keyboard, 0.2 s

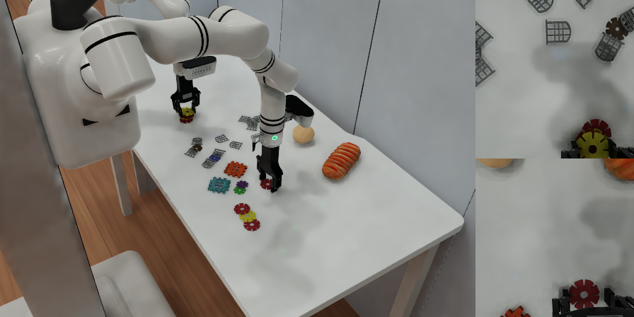R 82 895 945, 0 100 0, 51 0 -86, 50. L -154 885 1250, 1 100 0, -86 1 -51, 39. Camera 909, 0 65 76, 100 0 0

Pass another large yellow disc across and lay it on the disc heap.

R> s1 x1 L> r1 w1 x7
